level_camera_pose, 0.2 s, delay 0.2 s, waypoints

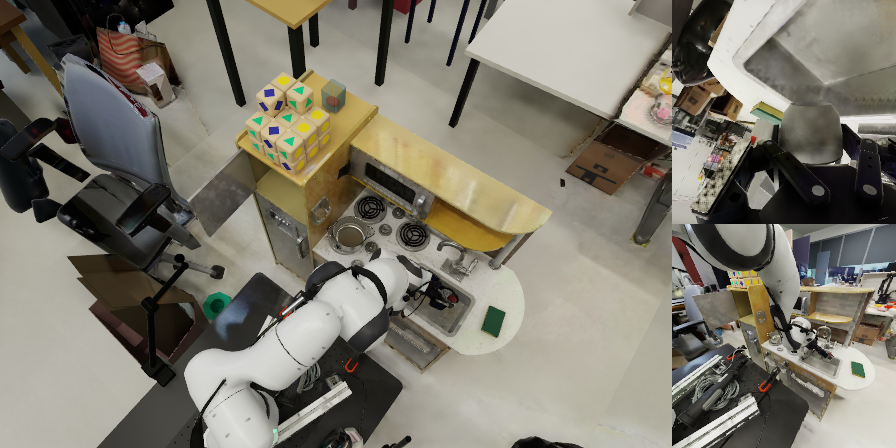R 389 1456 464, 78 59 -21, -2 35 94, 66. Camera 1515, 0 89 46, 100 0 0
R597864366578559479498535594066

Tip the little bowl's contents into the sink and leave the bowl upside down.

R600875367568571482462555575025
